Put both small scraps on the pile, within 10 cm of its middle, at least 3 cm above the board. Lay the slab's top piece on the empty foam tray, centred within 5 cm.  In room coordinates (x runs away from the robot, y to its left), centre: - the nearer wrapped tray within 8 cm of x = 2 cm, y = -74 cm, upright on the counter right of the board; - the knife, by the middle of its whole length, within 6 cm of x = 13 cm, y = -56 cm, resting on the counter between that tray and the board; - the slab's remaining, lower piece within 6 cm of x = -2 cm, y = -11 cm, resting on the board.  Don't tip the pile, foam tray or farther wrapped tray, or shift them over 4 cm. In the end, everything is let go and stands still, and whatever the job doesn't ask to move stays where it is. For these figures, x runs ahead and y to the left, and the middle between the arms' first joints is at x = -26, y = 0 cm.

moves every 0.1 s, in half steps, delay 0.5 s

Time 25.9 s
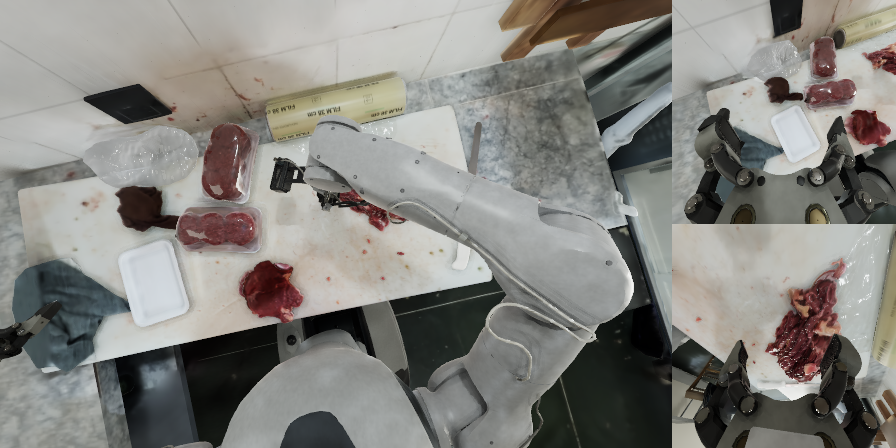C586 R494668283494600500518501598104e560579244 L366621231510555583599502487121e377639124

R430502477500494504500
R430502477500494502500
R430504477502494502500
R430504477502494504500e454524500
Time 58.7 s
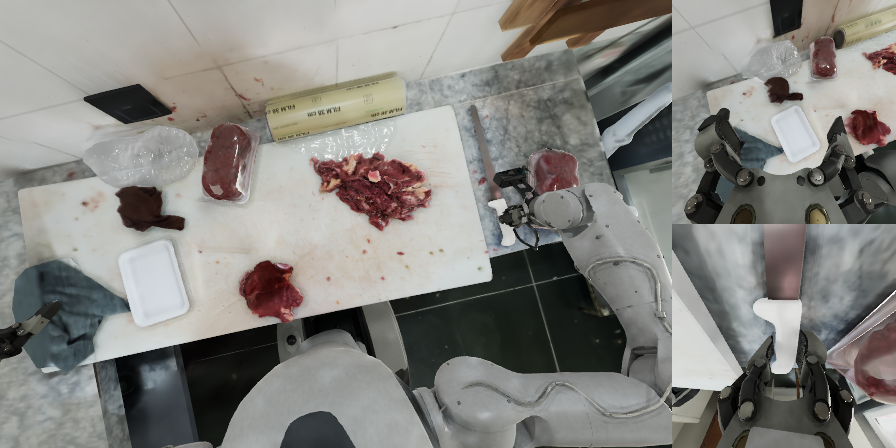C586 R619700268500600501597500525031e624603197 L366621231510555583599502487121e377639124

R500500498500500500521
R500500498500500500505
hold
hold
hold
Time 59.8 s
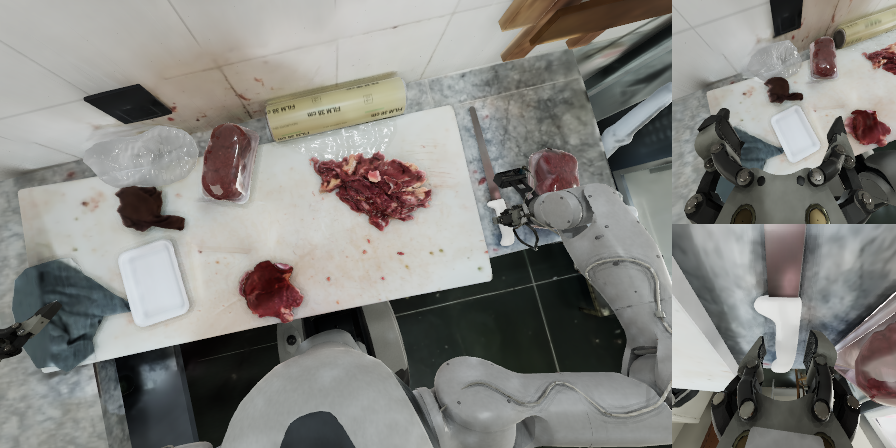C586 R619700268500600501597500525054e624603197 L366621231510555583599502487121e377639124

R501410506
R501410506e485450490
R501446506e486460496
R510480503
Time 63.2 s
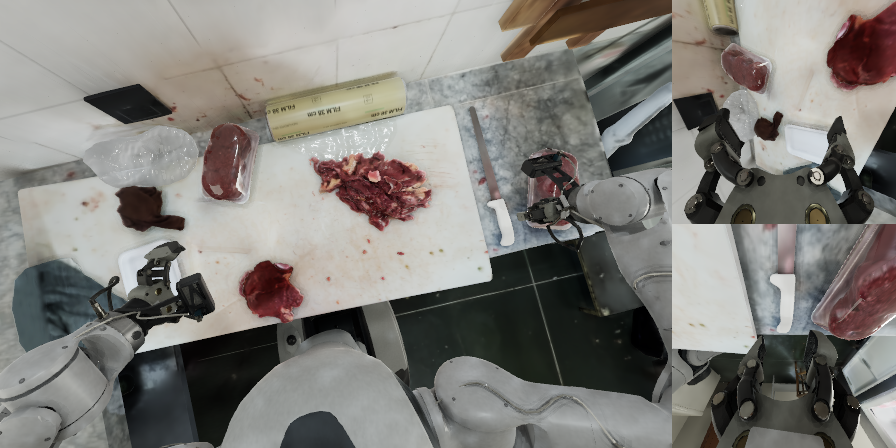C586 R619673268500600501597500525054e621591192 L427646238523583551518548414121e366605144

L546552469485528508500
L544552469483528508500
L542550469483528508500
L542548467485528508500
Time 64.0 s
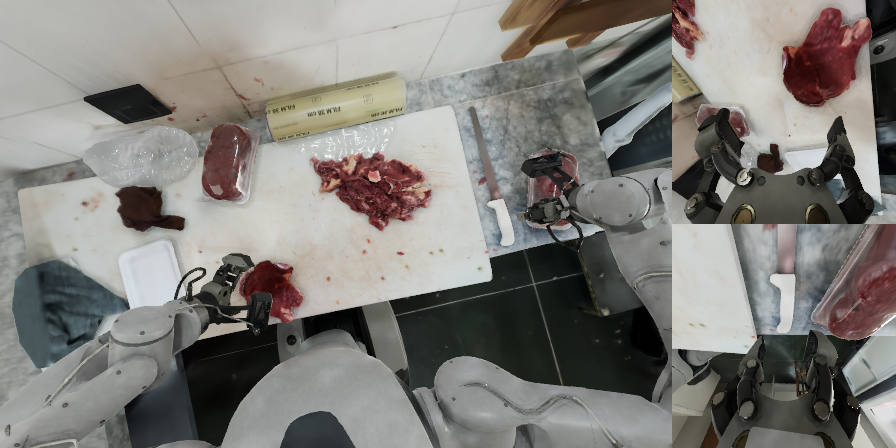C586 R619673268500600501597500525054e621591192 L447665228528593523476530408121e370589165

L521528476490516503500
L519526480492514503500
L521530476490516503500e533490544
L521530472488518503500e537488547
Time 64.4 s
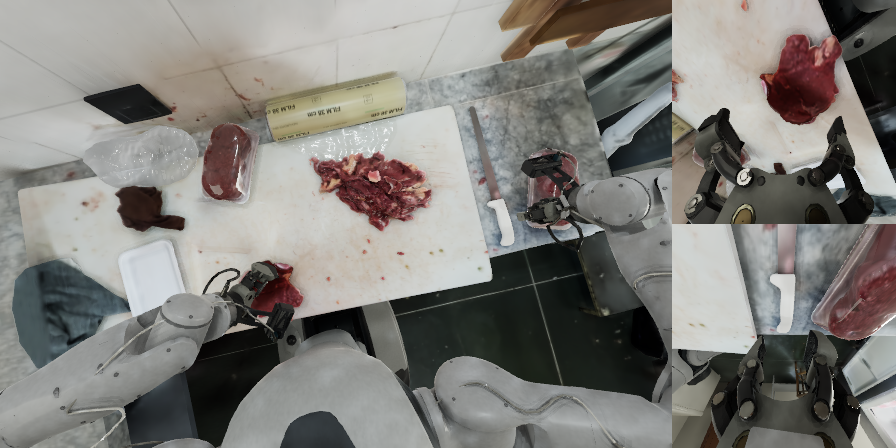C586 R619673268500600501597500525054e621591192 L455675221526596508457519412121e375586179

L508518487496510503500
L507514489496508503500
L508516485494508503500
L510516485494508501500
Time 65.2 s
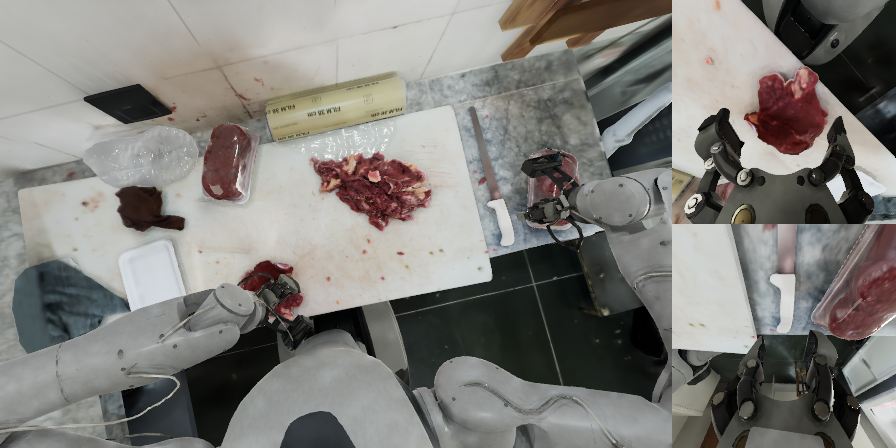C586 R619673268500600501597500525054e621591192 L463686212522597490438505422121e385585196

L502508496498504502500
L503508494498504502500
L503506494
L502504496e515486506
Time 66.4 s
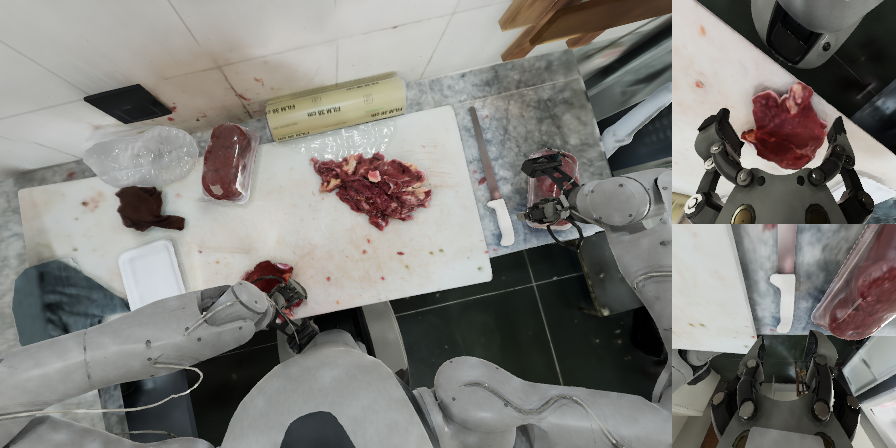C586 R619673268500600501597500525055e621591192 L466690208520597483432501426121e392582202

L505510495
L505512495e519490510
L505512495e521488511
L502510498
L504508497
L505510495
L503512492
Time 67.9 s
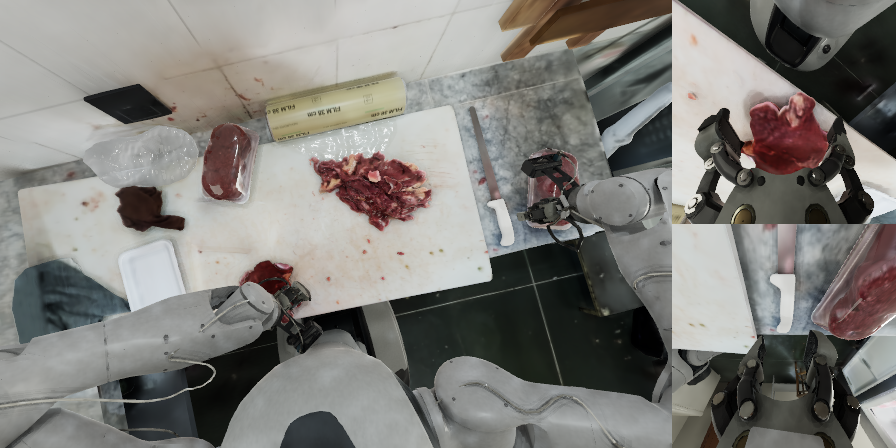C586 R619673268500600501597500525055e621591192 L468694206520596482432500427121e397581205

L502512496
L502512496
L502508498
L500508498
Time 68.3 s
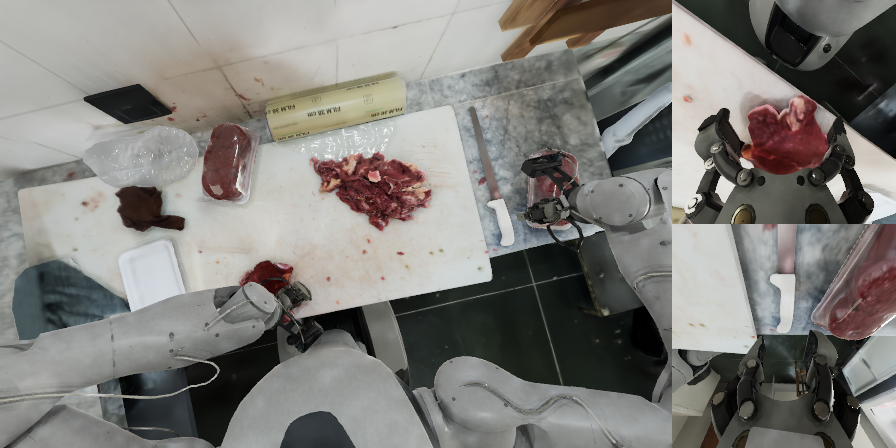C586 R619673268500600501597500525055e621591192 L468696206520596482432501427121e398582207

L500508498
L502508496
L502508496
L502510496
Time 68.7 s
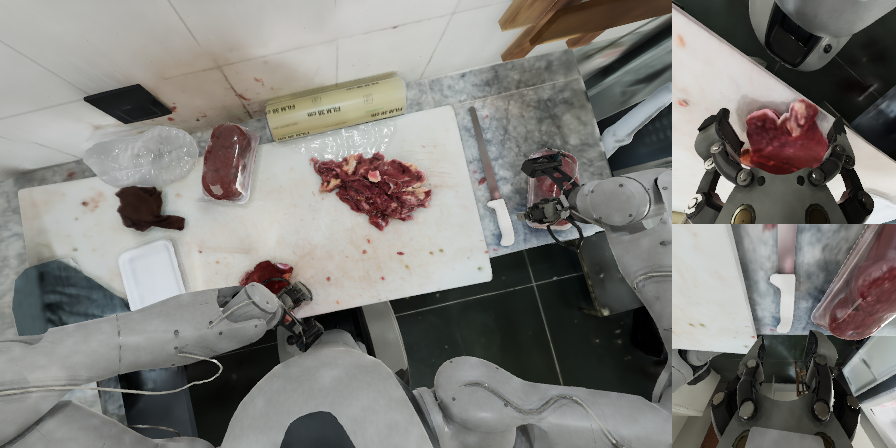C586 R619673268500600501597500525055e621591192 L468698206520596482432500427121e399583208

L502510498
L500500500
hold
hold
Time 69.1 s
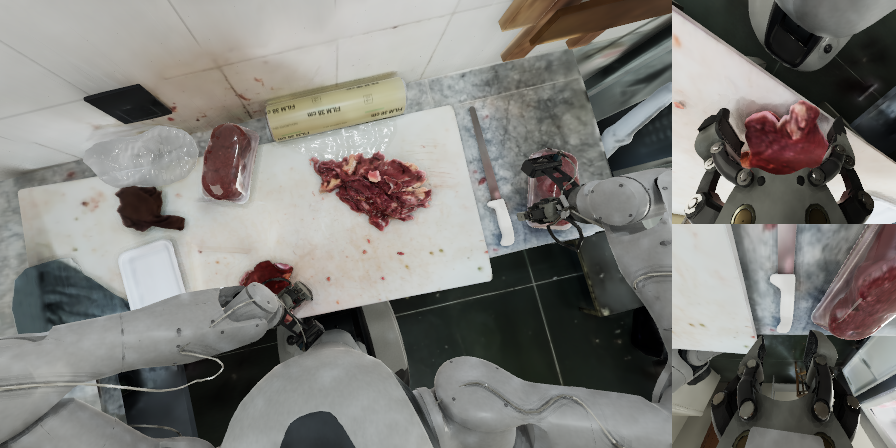C586 R619673268500600501597500525055e621591192 L469699205520596482432501427121e399584209

hold
L500500500500500500492
L500498500500500500492
L500498498500500500486
L498498496500500500489
L498500498500500500460
L498500498500500500460
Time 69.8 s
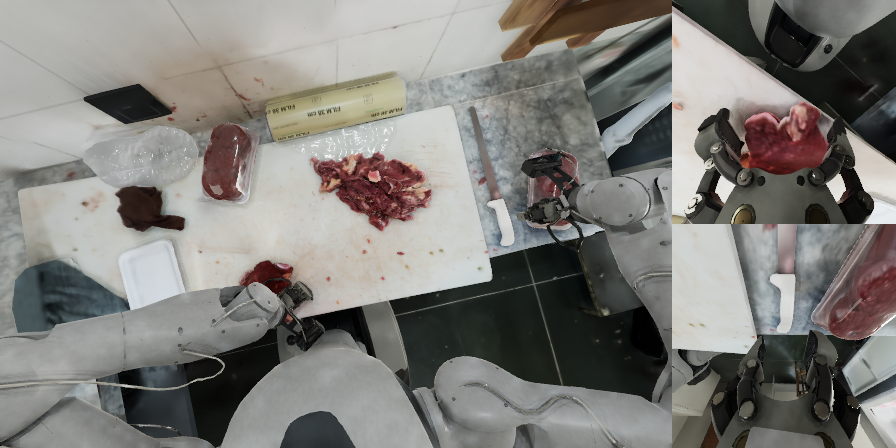C586 R619673268500600501597500525055e621591192 L469700206520596482432501427120e399584209

L498500498500500500460
hold
hold
L500496500
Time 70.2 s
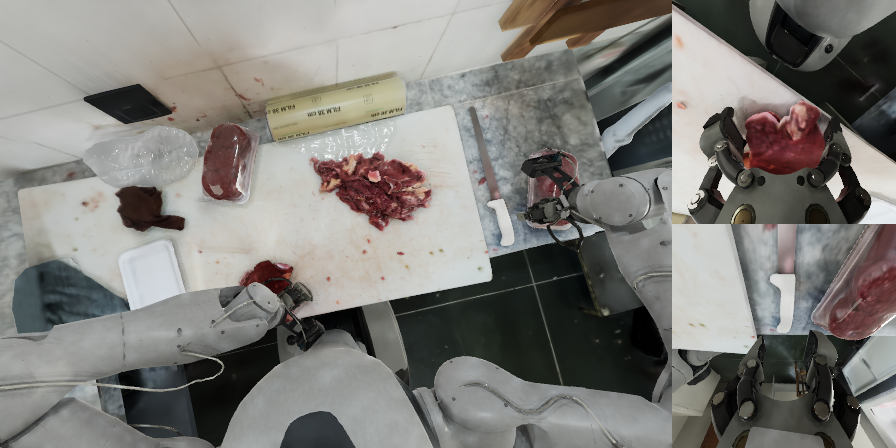C586 R619673268500600501597500525055e621591192 L469699206520596483432501427112e399584209

L500490500
L500478500
L502470502
L505454505
L505440505
L505460507
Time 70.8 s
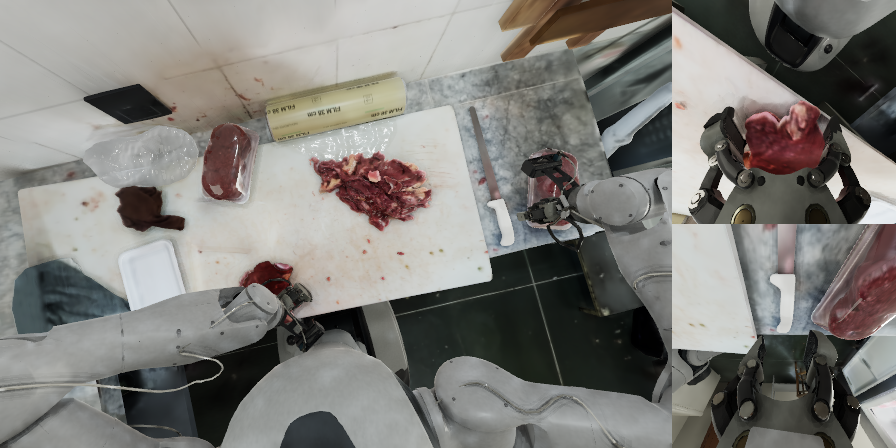C586 R619673268500600501597500525055e621591192 L469699205520596483432501427112e399584208

L505486509
L504496502
L504496502
L504496502
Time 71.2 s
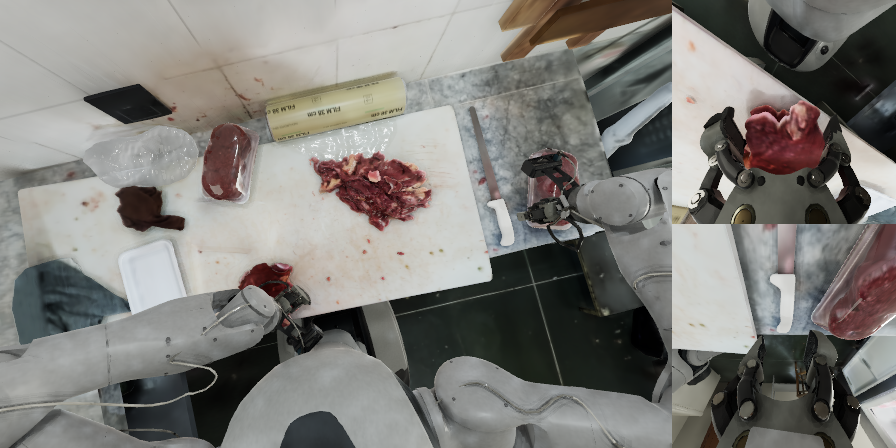C586 R619673268500600501597500525055e621591192 L468692204519596482432500427112e398580205

L504496502
hold
hold
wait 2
L473500505500498500490
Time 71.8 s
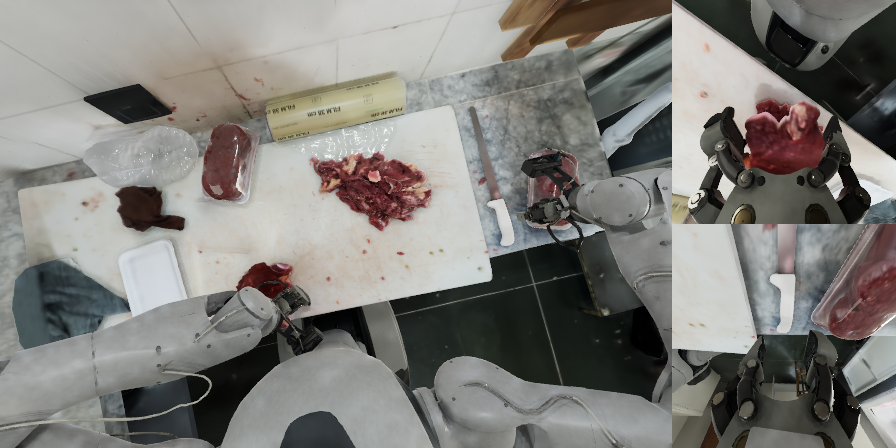C586 R619673268500600501597500525055e621591192 L468689205520597483432501427111e397577202

L444498509500496502490
L432500512500492502490
L434498510500492500490
L432498510498494500490
L432500510500494500490e470492448
L434500512500492500490e480484449
L430498512500492502490
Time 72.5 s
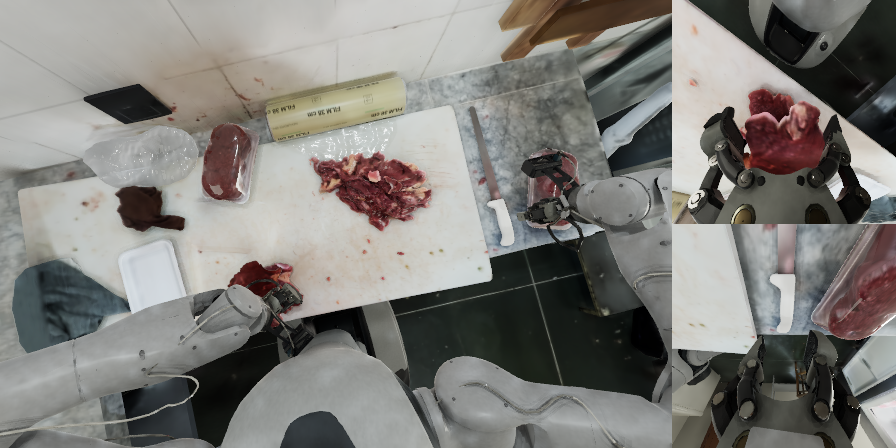C586 R619673268500600501597500525055e621591192 L462688207520597483433501426111e392577197

L430498514500492500490
L432500514500492500490e482496451
L434500514502492500490e493486459
L430498514502494502490
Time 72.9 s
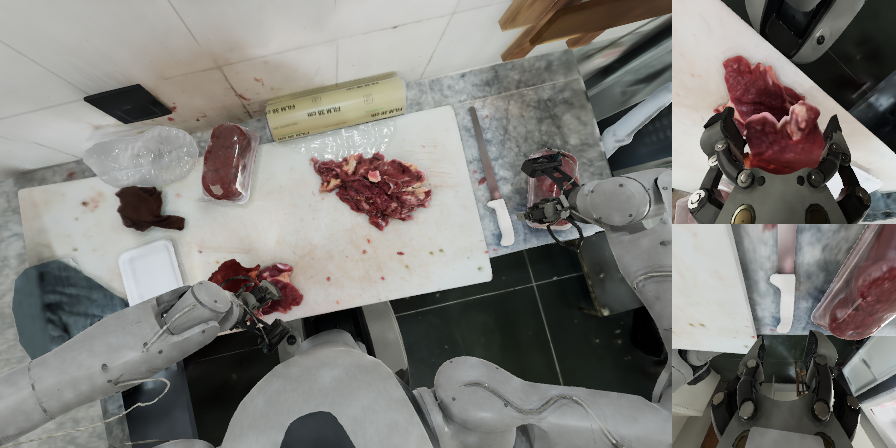C586 R619673268500600501597500525055e621591192 L448688208521596483435500424111e383578187

L430498512500492502490
L432500512500492500490e498490469
L432500512500492500490e507478479
L426498511500494504490
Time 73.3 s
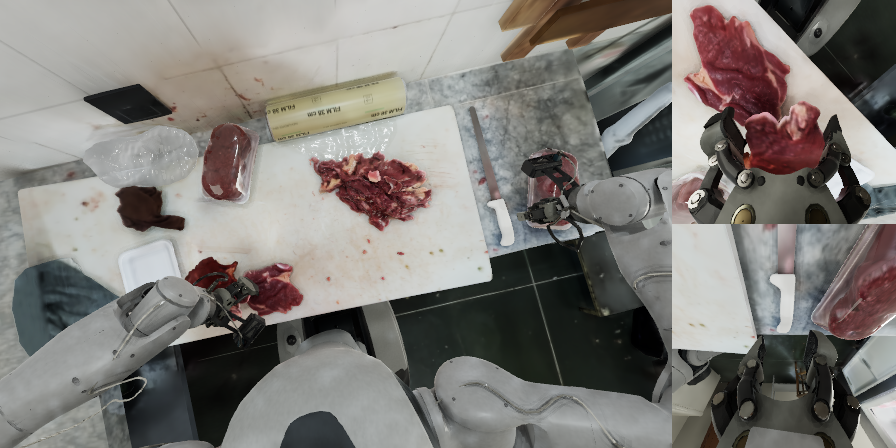C586 R619673268500600501597500525055e621591192 L435687211522596484439500421111e377579176

L428498511502494502490
L432498512502494500490e515474496
L432500512500492500490e525464509
L424500509497492506490
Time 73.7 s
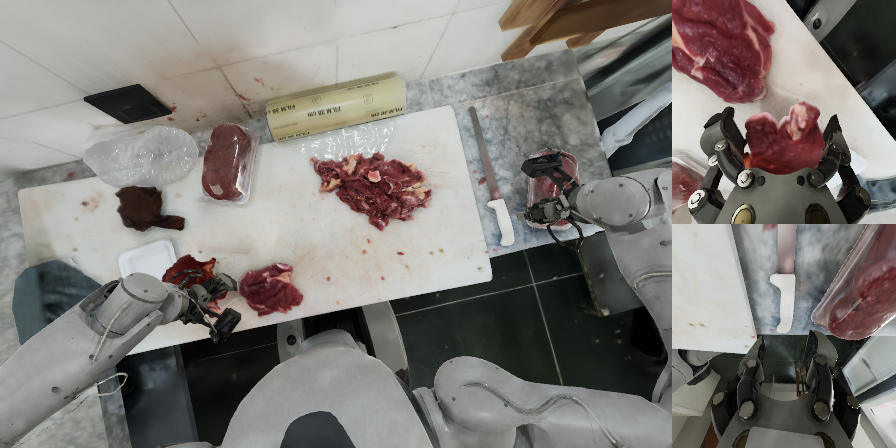C586 R619673268500600501597500525055e621591192 L421687213523596485442501418111e376578169

L453502504500494504490
L461504505e516482516
L459506505500496500490e519482523
L451508502498494504490
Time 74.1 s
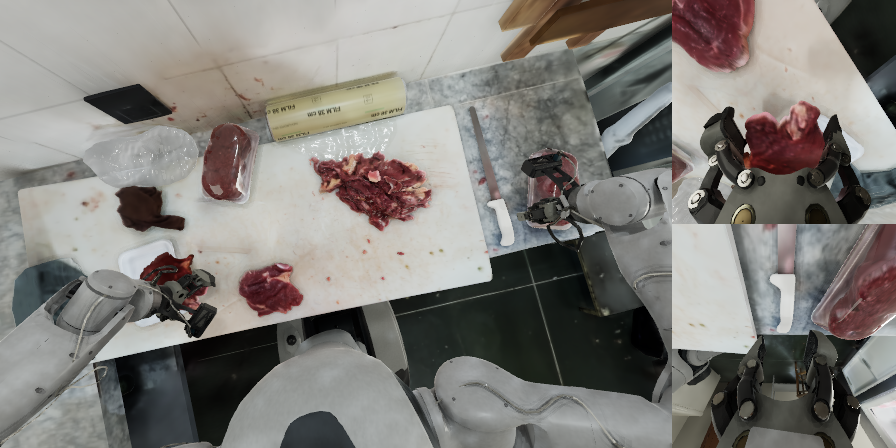C586 R619673268500600501597500525055e621591192 L408686216524596486445502416111e377575166

L472508499
L480512500
L484516498
L486518498e504500519
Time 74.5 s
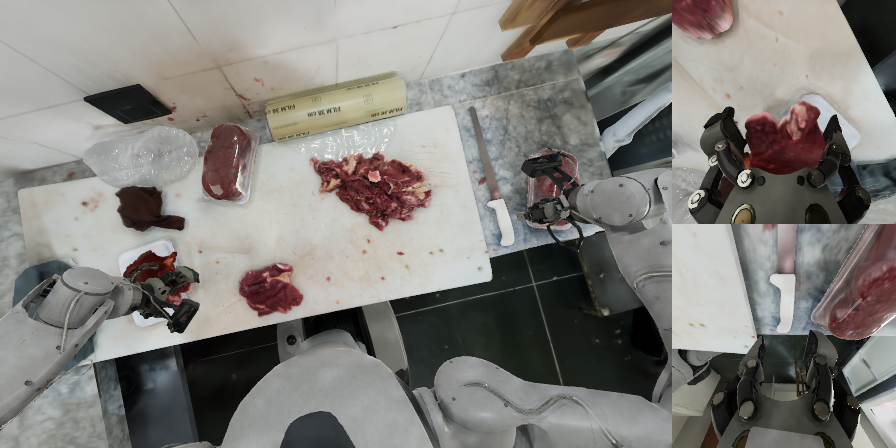C586 R619673268500600501597500525055e621591192 L399686218523596488448502414111e380571168

L488516499e506500517
L486512496
L488512497
L490512497
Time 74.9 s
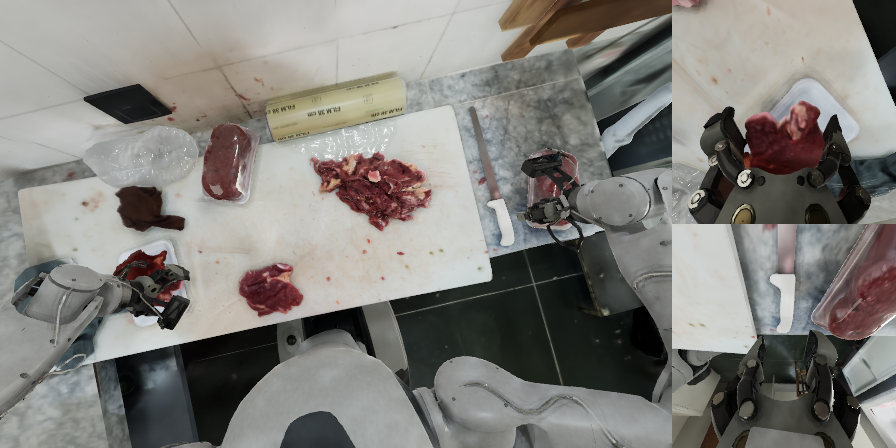C586 R619673268500600501597500525055e621591192 L393688218523597488450501413111e380571170

L490510497
L492510497
L494508497500500500514
L496504498500500500510
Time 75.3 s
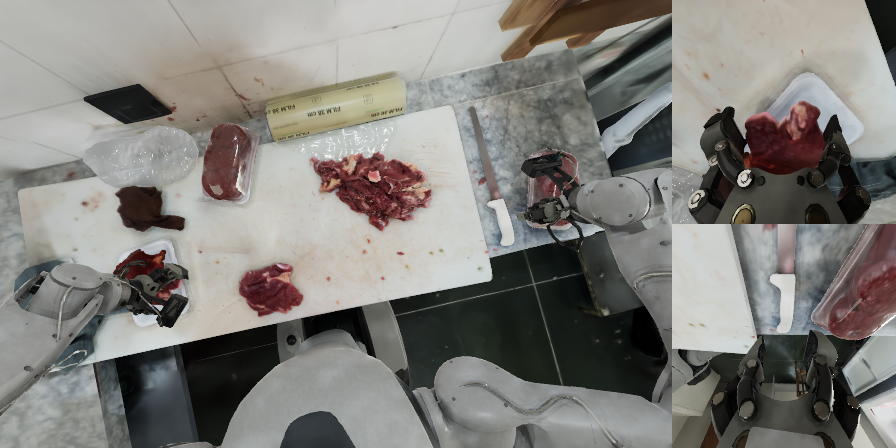C586 R619673268500600501597500525055e621591192 L391690219523597488450501413111e381571172

L496502498500500502508
L498502498
L498502496
L498502498
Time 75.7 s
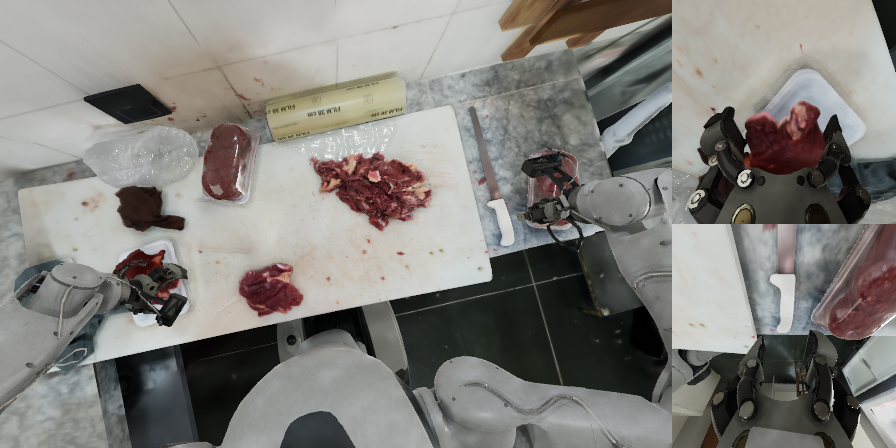C586 R619673268500600501597500525055e621591192 L390691219523597487450501413111e380572173

hold
hold
hold
hold
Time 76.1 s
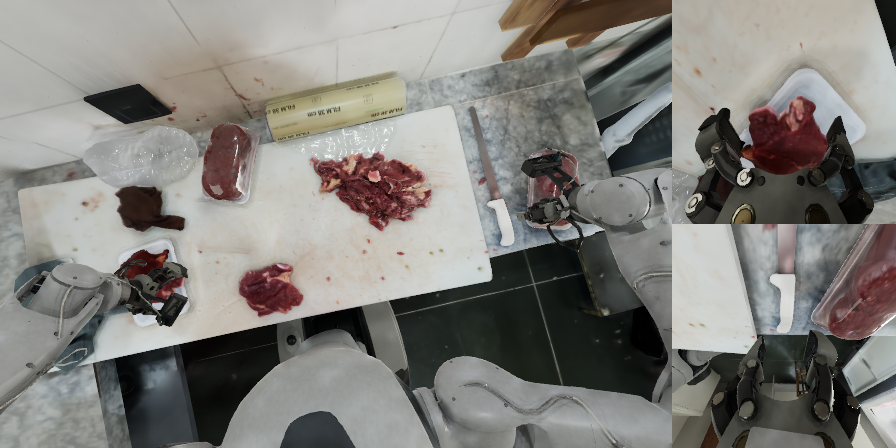C586 R619673268500600501597500525055e621591192 L389692218522597488450500413119e380572173

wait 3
L512476497
L523452497
L544454499500502498477
L559470497500502498477
L567484496500504498485
L569490496500506496500e523480513
L571496495500506496500e526478519
L567498492
L570500490500504498500
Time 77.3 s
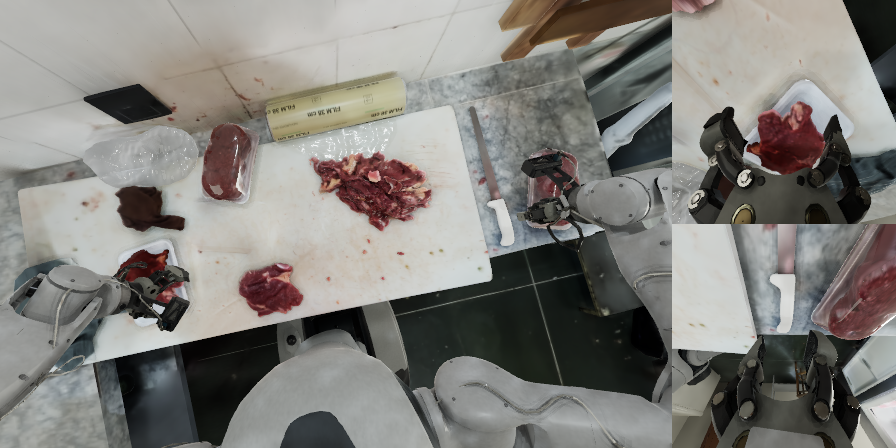C586 R619673268500600501597500525055e621591192 L396685217522596486450499413106e383568171

L572500491498506496500
L572500491498506496500e525488527
L569500492e529486530
L568500490498504500500
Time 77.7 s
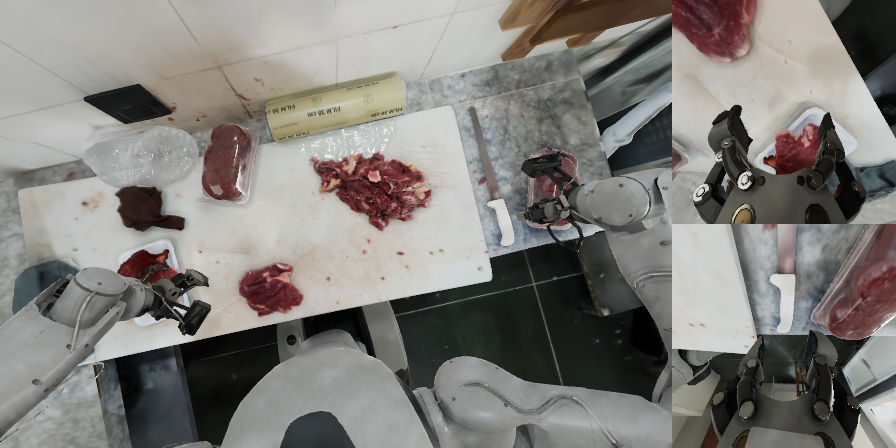C586 R619673268500600501597500525055e621591192 L409684216524596486448501415097e386565173

L570502490498506498500
L572502491500506498500
L572500491500506498500
L570500488498506496500
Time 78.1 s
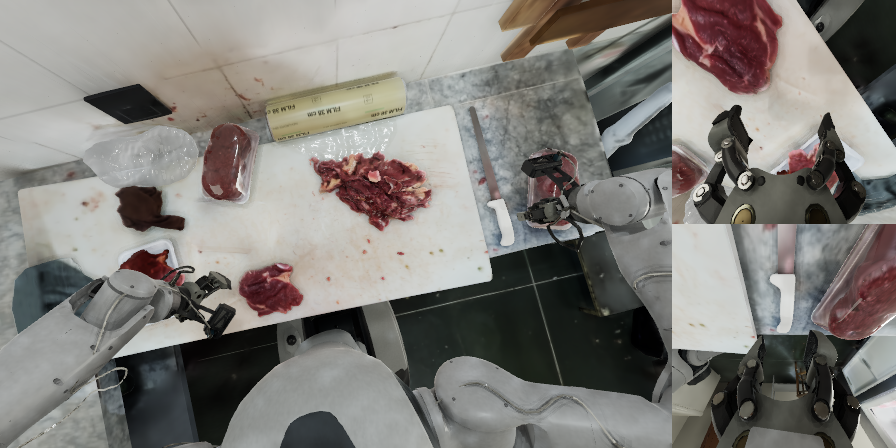C586 R619673268500600501597500525055e621591192 L423684215525596486446502416097e390563177

L570502490
L570502490498504498500
L570502490500506498500
L541500493
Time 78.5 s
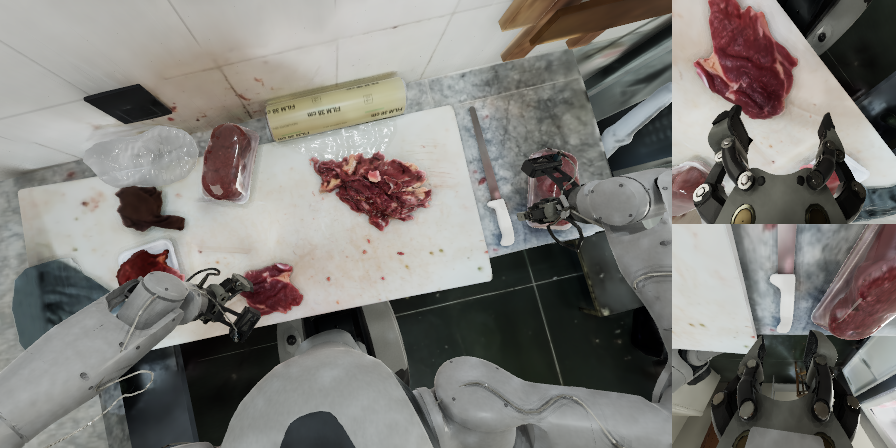C586 R619673268500600501597500525055e621591192 L437685213526595485444502417097e395561183

L535502492498506498500
L541504495
L543502495
L527500497e503508512
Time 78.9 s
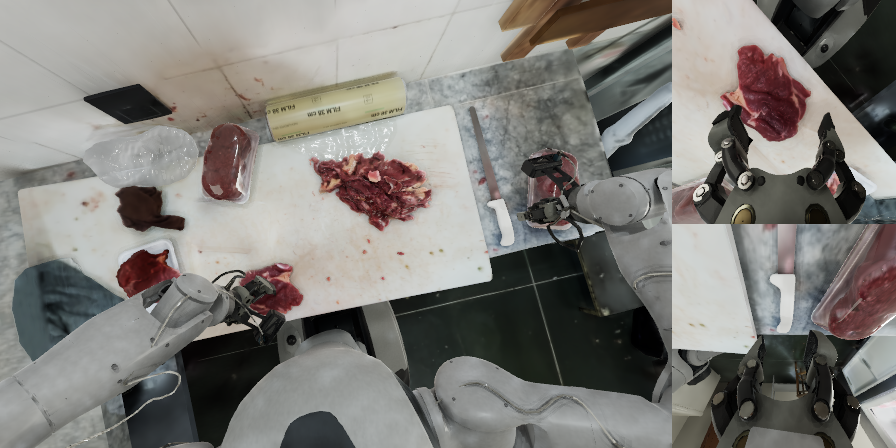C586 R619673268500600501597500525055e621591192 L451685212527595484442502418097e401561189

L521506496e498512514
L523508497
L521508496
L516506500
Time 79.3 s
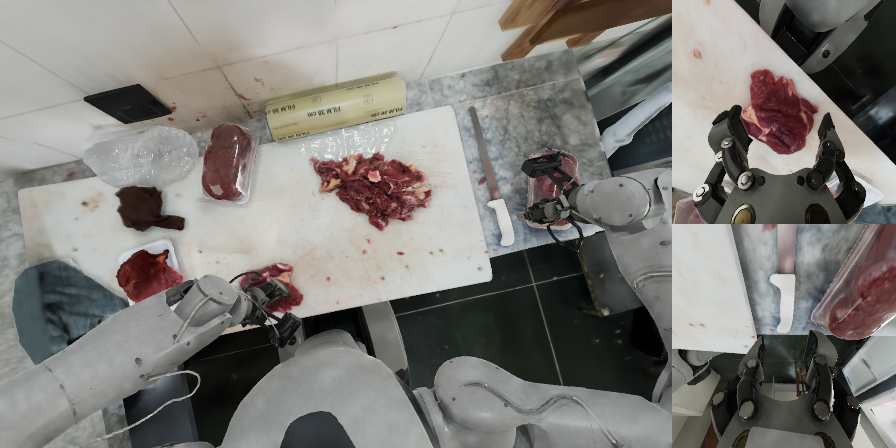C586 R619673268500600501597500525055e621591192 L459686211528595483441503420097e405561194

L512506499
L512504499
L512504499
L512504499
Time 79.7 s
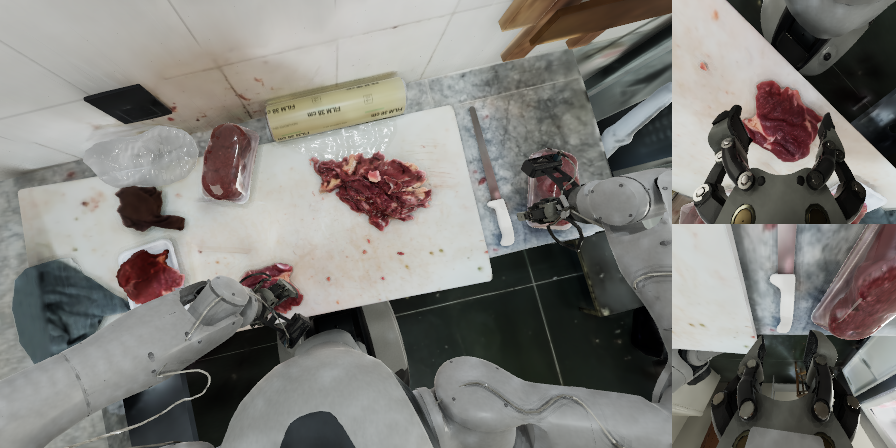C586 R619673268500600501597500525055e621591192 L463687210527595483440503420097e407563197

L510504499
L508502499
L504500500
hold
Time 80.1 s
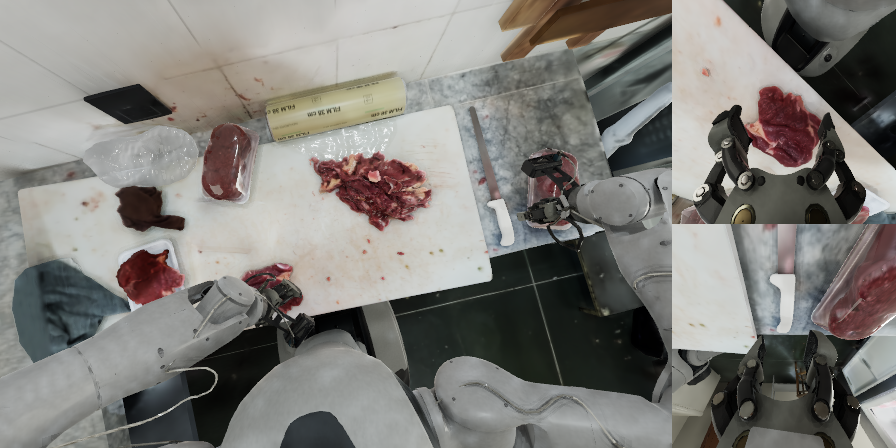C586 R619673268500600501597500525055e621591192 L465688210527595482440502420097e409563199

hold
hold
hold
L504502500500502498500
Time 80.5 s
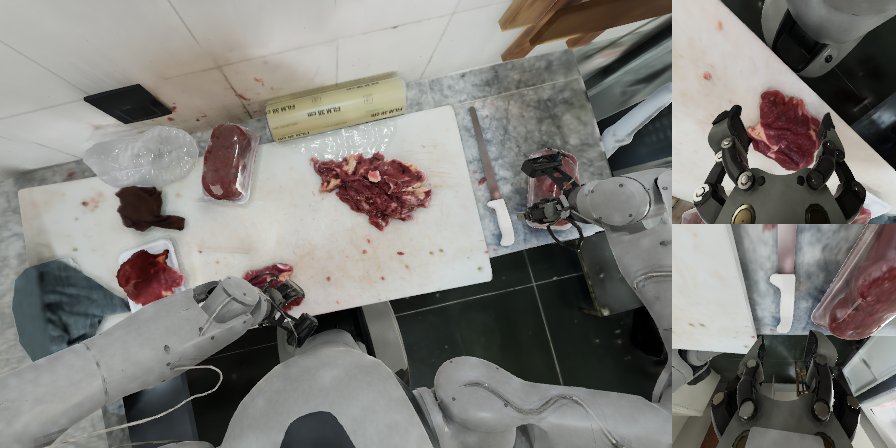C586 R619673268500600501597500525055e621591192 L467689209527595482440502420097e410564200

L506506501
L506508499
L504510498
L504510498
L504510498
L504510498
L504510498
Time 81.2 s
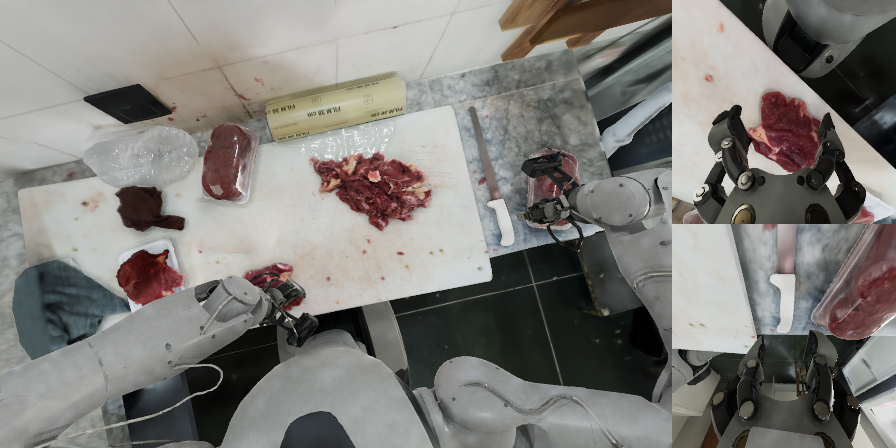C586 R619673268500600501597500525055e621591192 L468690210528594482440503420097e410565201

L504508498
L504508498
L504508498
L504510498
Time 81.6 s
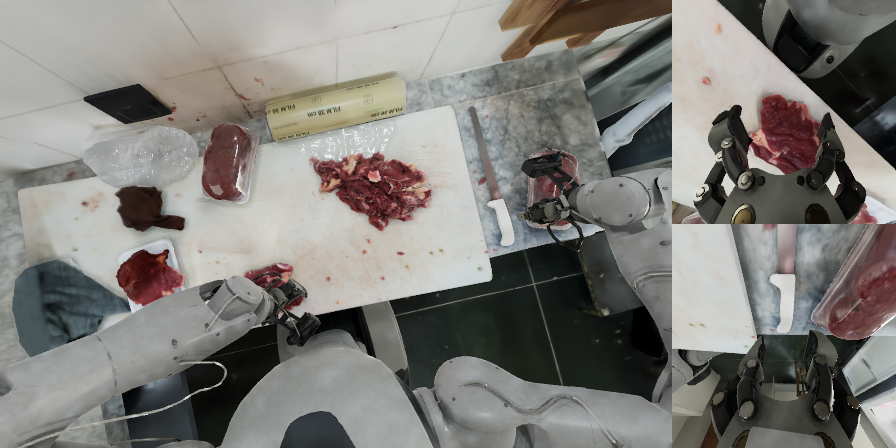C586 R619673268500600501597500525055e621591192 L468692209528594482439503421097e411566202

L504510498
L502510496
L502510496
L502510496
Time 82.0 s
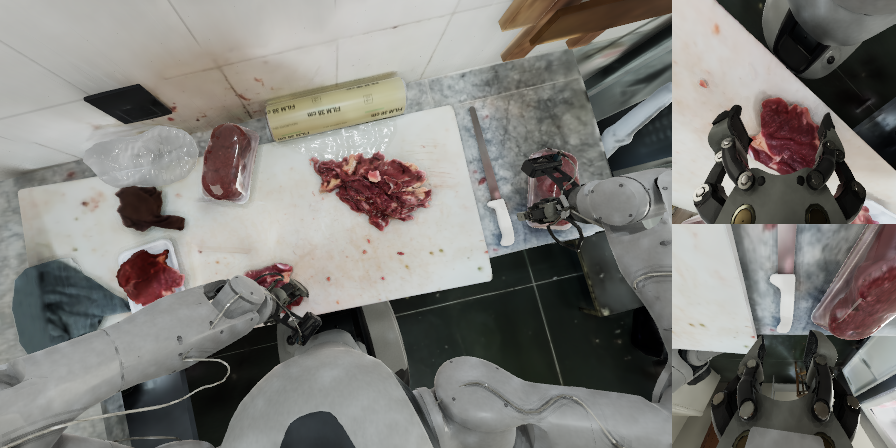C586 R619673268500600501597500525055e621591192 L469694209528594482439503421097e412567204

L502512498
L502508498
L500506498
L500506500
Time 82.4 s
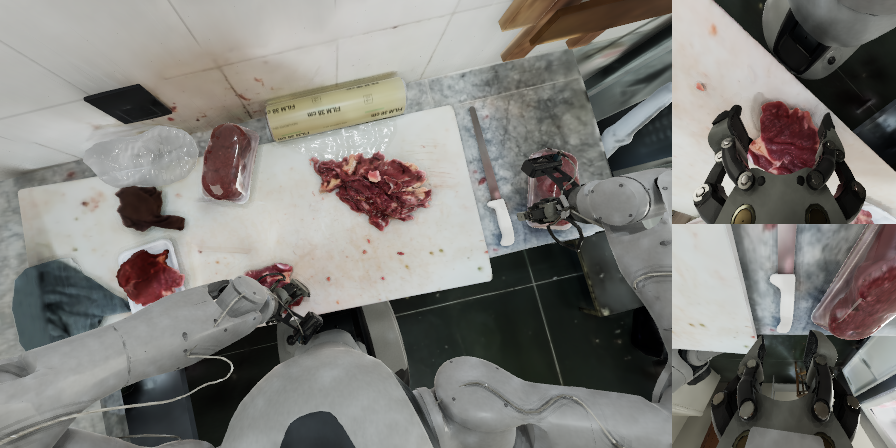C586 R619673268500600501597500525055e621591192 L470695209528594482439503420097e412569206

L500508498
L500508498
L500508498
L500508500e493510505
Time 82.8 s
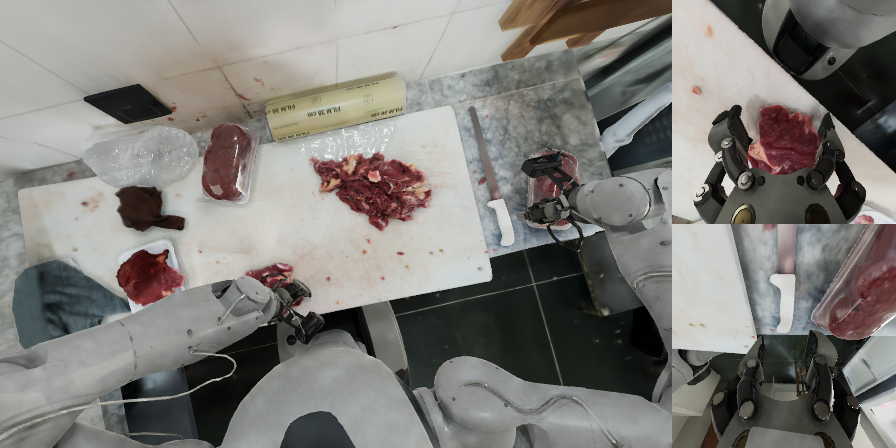C586 R619673268500600501597500525055e621591192 L470697209528594482439503421097e413570207

L500500500
hold
hold
L500498500
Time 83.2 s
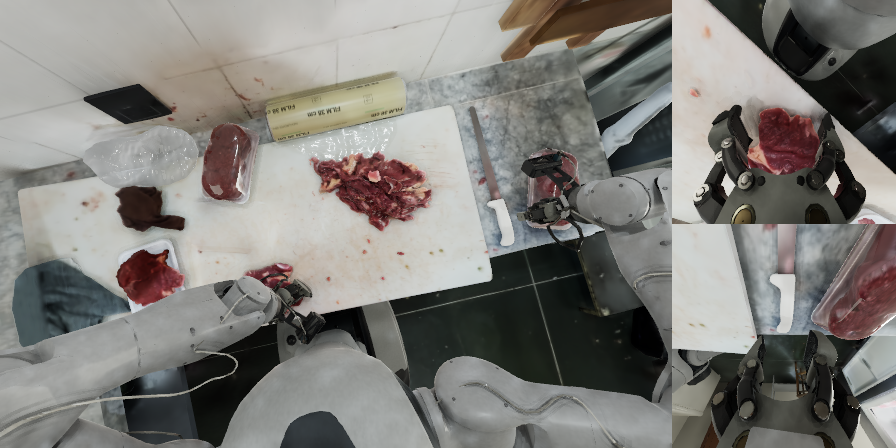C586 R619673268500600501597500525055e621591192 L471698208528594482439503421097e413571208

L498496500
L498496500
L498496502500500500493
L500496502500500500494
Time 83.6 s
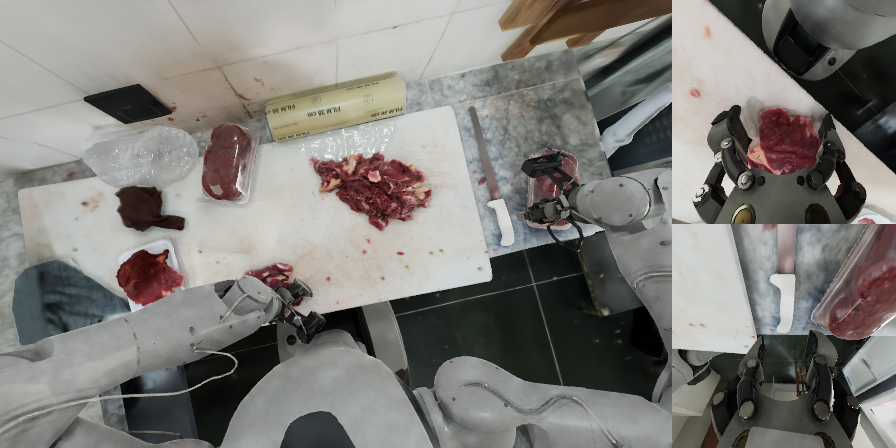C586 R619673268500600501597500525055e621591192 L471698208528594482439503421098e413571208

L500496502500500500491
L500496502500500500493
L500496502500500500490
L500496502500500500493
L500496500500500500460
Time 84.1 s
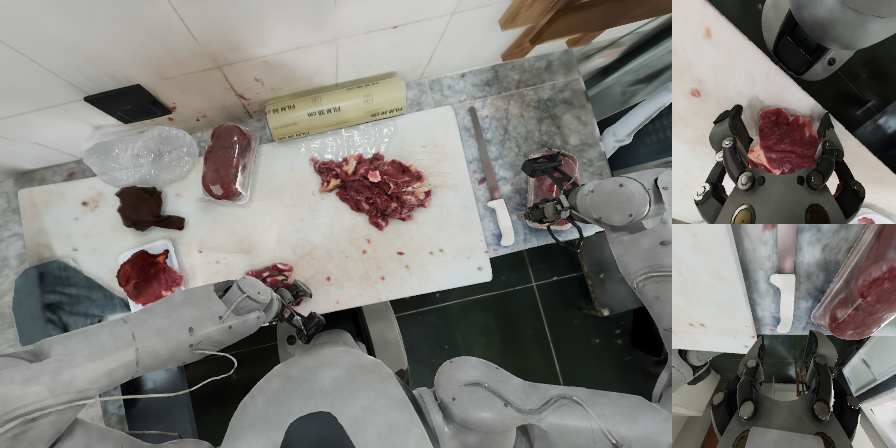C586 R619673268500600501597500525055e621591192 L471698208528594482439503421093e412571208

L500498500500500500460
L500498500500500500460
L500500500500500500460
L500500500500500500460
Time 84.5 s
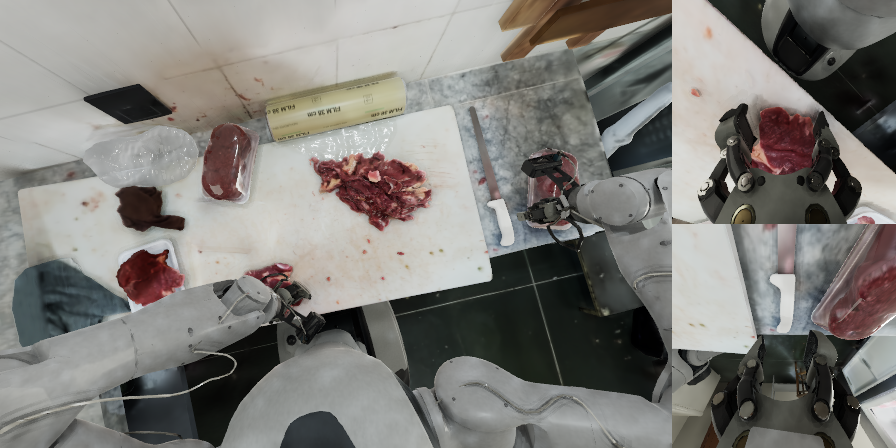C586 R619673268500600501597500525055e621591192 L471698208528594482439503421082e412571208

L500494500504500502490
L500488500505500507490
L500480500509500511490
L498476500510500513490
